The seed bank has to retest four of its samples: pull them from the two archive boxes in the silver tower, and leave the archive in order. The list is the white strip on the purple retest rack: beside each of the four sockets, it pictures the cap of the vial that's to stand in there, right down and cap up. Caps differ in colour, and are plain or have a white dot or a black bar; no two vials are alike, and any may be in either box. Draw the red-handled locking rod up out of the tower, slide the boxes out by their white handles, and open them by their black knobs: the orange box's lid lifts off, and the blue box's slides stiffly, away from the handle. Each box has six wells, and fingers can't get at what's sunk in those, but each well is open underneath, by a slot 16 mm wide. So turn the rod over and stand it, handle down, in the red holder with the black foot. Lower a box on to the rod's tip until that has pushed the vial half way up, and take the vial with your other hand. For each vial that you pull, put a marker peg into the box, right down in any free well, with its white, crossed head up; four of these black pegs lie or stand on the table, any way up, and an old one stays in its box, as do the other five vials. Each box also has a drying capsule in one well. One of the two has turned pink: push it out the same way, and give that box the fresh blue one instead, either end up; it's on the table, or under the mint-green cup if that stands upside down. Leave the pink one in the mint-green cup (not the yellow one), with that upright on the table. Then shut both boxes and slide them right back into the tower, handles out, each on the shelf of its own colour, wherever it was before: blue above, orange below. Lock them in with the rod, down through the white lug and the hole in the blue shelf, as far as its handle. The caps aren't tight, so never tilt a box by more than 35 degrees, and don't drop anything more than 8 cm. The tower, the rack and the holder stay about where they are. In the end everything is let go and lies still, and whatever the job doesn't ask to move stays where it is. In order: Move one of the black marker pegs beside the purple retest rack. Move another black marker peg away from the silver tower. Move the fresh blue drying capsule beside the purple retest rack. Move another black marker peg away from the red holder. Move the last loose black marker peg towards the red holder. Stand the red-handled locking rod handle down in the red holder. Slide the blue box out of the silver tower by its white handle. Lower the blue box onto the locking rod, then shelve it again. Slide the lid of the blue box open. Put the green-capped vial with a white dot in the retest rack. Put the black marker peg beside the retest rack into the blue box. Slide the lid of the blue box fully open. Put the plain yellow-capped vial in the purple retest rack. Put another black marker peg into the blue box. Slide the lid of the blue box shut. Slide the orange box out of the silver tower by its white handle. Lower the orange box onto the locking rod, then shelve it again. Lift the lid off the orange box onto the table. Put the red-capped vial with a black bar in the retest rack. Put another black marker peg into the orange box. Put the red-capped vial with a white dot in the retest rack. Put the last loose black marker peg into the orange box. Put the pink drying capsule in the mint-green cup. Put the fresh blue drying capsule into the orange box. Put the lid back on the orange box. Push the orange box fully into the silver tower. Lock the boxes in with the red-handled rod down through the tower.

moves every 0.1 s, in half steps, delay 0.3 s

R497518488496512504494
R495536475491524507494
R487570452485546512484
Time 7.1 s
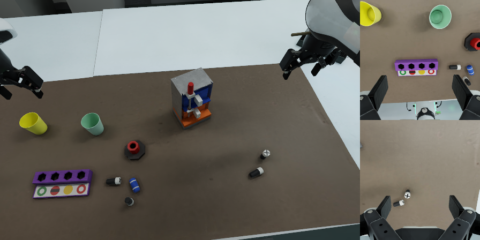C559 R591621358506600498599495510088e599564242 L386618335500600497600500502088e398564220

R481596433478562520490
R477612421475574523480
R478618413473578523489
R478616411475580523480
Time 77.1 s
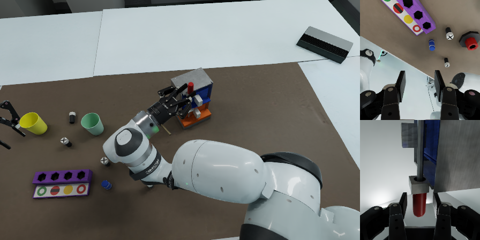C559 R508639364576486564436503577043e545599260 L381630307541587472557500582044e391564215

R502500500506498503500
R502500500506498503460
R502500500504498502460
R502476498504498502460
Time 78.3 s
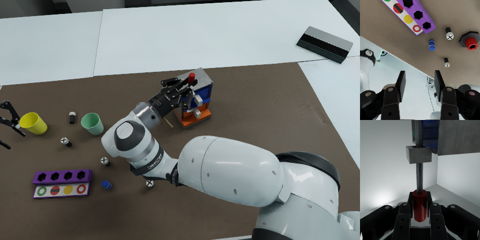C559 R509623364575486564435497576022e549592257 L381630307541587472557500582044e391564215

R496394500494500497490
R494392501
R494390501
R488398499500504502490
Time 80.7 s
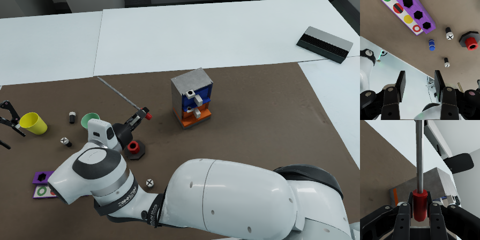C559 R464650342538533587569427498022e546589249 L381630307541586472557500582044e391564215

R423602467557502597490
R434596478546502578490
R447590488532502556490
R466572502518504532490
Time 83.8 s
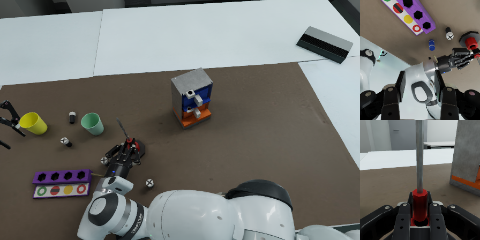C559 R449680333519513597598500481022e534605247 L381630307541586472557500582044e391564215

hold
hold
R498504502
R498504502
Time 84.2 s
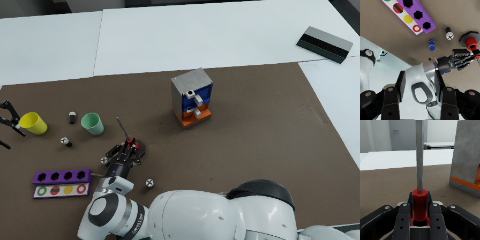C559 R449679332519513597598500481022e535604247 L381630307541586472557500582044e391564216

R496506504
R494510503
R494512503
R494514503
R494516503
R494518503
R496522504
R494524503
R494524503
R494526503
R493526505
R493526505
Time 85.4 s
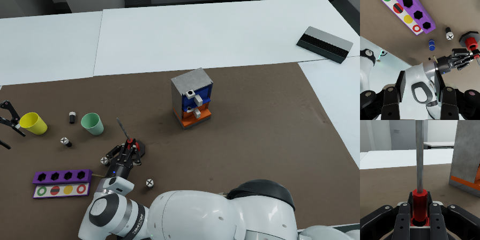C559 R449680332519514597598499481022e535604247 L381630307541586472557500582044e391564216

R495528506
R497530506
R495526506
R495524506
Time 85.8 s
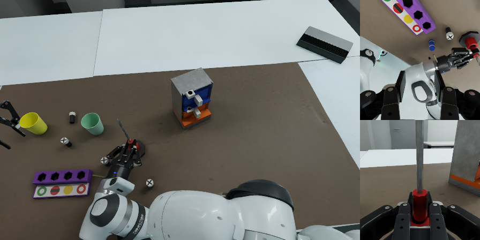C559 R450681332519514597598498481022e534604247 L381630307541586472557500582044e391564215

R495522506
R495522506
R495522506
R495522506
R495522506
R498520504
R498512504
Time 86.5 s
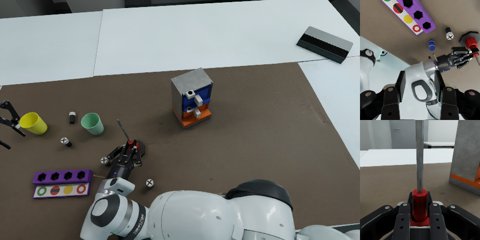C559 R450682332518513597598498482022e534605247 L381630307541586472557500582044e391564215

R496502504
R496494504
R496492502
R498492500
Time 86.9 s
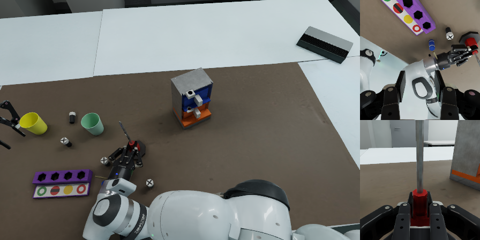C559 R450686332518514597598499482022e533606247 L381630307541586472557500582044e391564215

R500494500
R500496498
hold
hold
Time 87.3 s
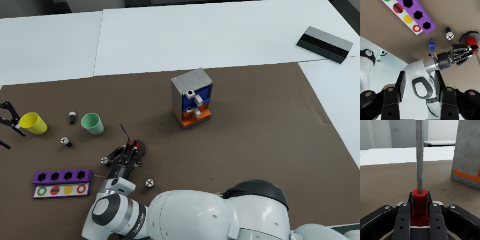C559 R449685333518514597598500482022e533607247 L381630307541586472557500582044e391564215

hold
R502500498500502498514
R502500498500502498513
R502500498500500500513
R500500496500500500506
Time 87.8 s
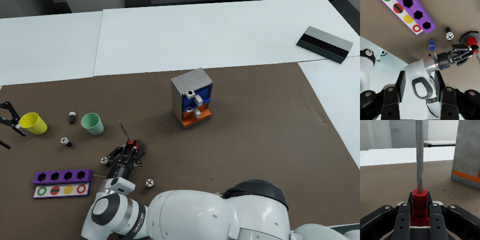C559 R449685333518514597598500481022e533607247 L381630307541586472557500582044e391564215

R500502496
R500502496
R499496476
R497488457
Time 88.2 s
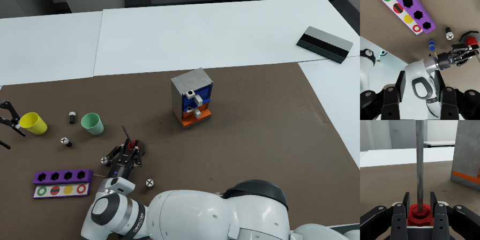C559 R449684333519513597598500481035e533607247 L381630307541586472557500582044e391564215

R509480439496498498500
R527476425490496499500
R578470432480488498500
R629462444472482495500
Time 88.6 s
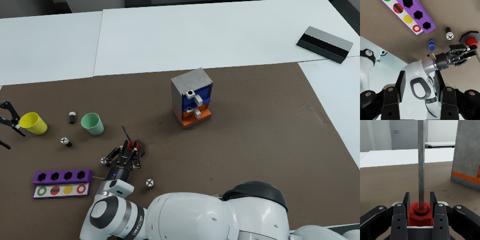C559 R448683329518512598598500482035e533605246 L381630307541586472557500582044e391564215

R674454471462474496500
R706450495456468497500
R724448513452466497500
R731448518450464496500
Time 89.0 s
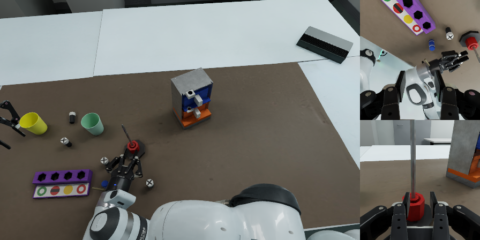C559 R454681321513520597599496488035e542594243 L381630307541586472557500582044e391564215

R725446524453462493500
R712446528455460493500
R699450537455458493500
R686452543453458493500
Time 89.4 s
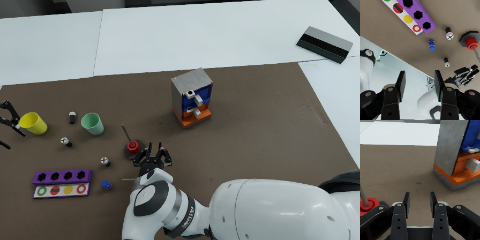C559 R481675328499544590600494504035e568572241 L381630307541586472557500582044e391564215

R656462542457462493500
R615472529466470498500
R577482515470476499500
R555488508474478501500
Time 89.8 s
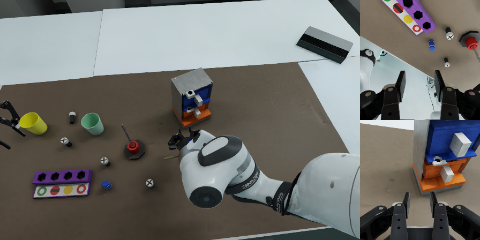C559 R508667340486565575597492525035e590563235 L381630307541586472557500582044e391564215

R538492498480484502500
R527490511482484502500
R516490516481484504500
R507490531479482504500
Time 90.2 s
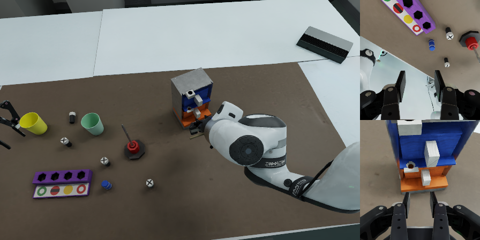C559 R518663347481574564593494535035e596562234 L381630307541586472557500582044e391564215

R502492534481482504500
R491506543488488503500
R482518550494494501500
R482522538
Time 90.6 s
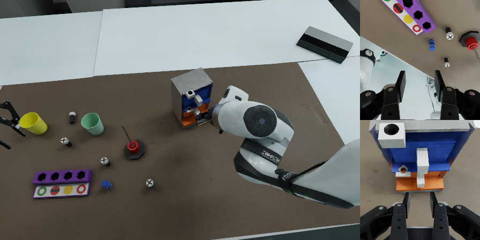C559 R521661353475580554590499543035e597562235 L381630307541586472557500582044e391564215

R487520525
R494512513
R499504506
hold
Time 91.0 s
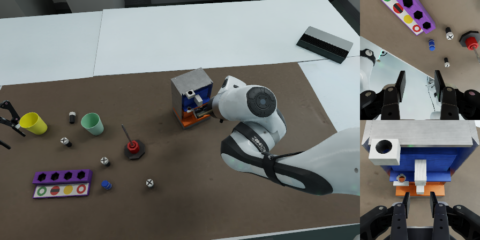C559 R519663358474582551589499546035e593563239 L381630307541586472557500582044e391564215

R504498500
R504498500
R502498498
R500500496
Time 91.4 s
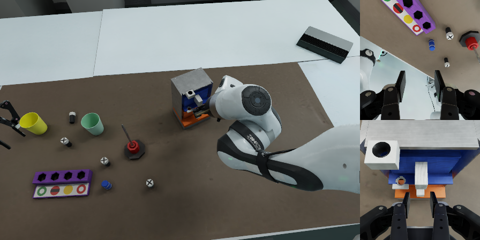C559 R519664359475582551589499545035e592564240 L381630307541586472557500582044e391564215

R501502494
R501502492
R503502494
R503502494
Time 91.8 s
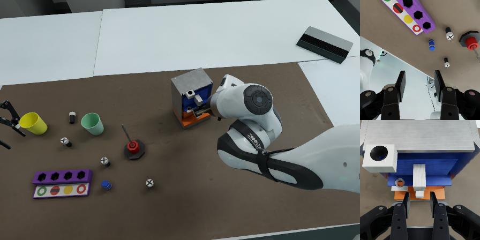C559 R519663360474582551589500545035e592564240 L381630307541586472557500582044e391564216

R502500496
hold
R500496498
R500496498
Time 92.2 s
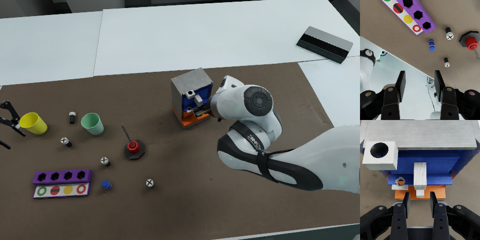C559 R519664359474582551589500545035e592564240 L381630307541586472557500582044e391564216

R500496498
R500496498
R500496498
R500496498
R500496498
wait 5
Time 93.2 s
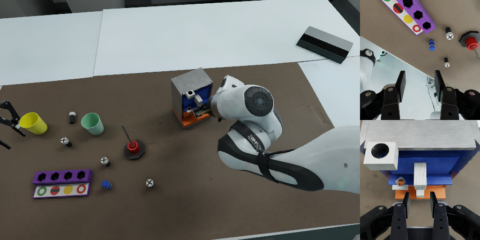C559 R519663359473582551589501545035e592564240 L381630307541586472557500582044e391564216

R495504509
R490506521
R482508534
R476512548
R469514557
R467520563
R470520553
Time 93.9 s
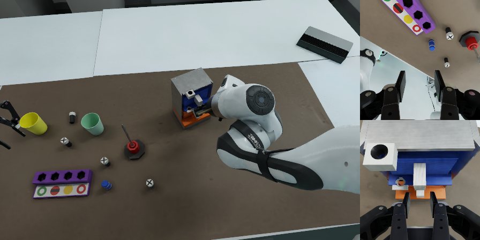C559 R518663360472582551589502546035e591564240 L381630307541586472557500582044e391564216

R477520544
R486518535
R491514529
R493512525
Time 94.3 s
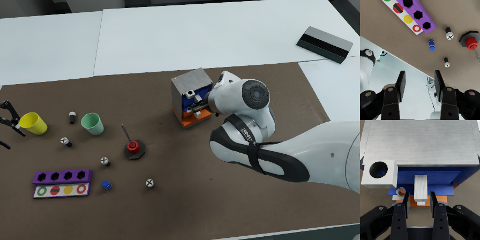C559 R515663364472581551589502546035e588565243 L381630307541586472557500582044e391564216

R493510525
R493510523
R494510517
R495508511500500498466
